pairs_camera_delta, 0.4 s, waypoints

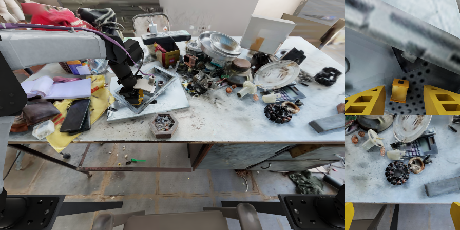R 475 -136 253, -1 8 100, 100 -1 1, 93. L -147 -74 553, 21 56 80, -20 83 -52, 35. Camera 440, 0 -58 -82

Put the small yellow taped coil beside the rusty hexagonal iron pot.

L: position x=+1 y=+2 z=+8 rotation rx=-0.5 ry=-1.4 rz=-0.3 grip=-1
